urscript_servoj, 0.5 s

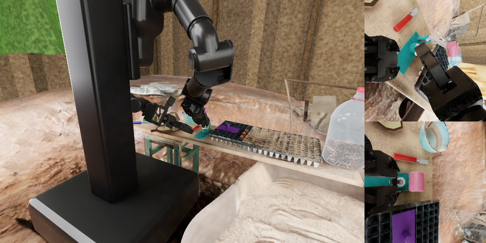R joints 34 -38 25 -118 -40 12 -38, 267 -220 76, 71 -1 -71, -2 -100 0, 17. L joints 3 14 -68 -77 7 -2 17, 207 -172 43, 57 -67 -47, -76 -65 0, 0. Camera -701 -649 447, 82 48 -32, 51 -86 0
servoj([0.5900, -0.6693, 0.4380, -2.0562, -0.6902, 0.2014, -0.6564]) # right
rq_move(204) # right
servoj([0.0495, 0.2438, -1.1869, -1.3487, 0.1237, -0.0369, 0.3017]) # left
rq_move(255) # left

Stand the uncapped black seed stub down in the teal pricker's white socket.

servoj([0.4906, -0.6259, 0.4464, -1.9682, -0.6974, 0.2314, -0.6195]) # right
rq_move(255) # right
servoj([0.0025, 0.1622, -1.1804, -1.2194, 0.1284, -0.0712, 0.2769]) # left
